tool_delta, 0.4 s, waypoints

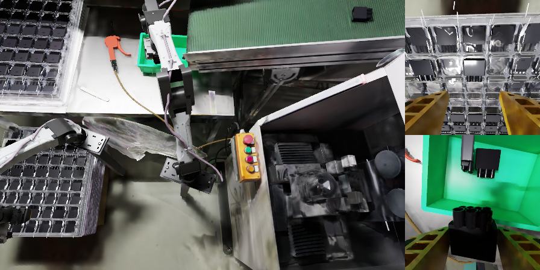R -95 822 617, -4 98 21, 98 1 18, 52. L -692 1175 11, 2 100 3, -100 2 3, 62. Camera 956, 9 94 33, 100 -10 0

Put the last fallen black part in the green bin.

R532516556498497506459 L500500500500500500501
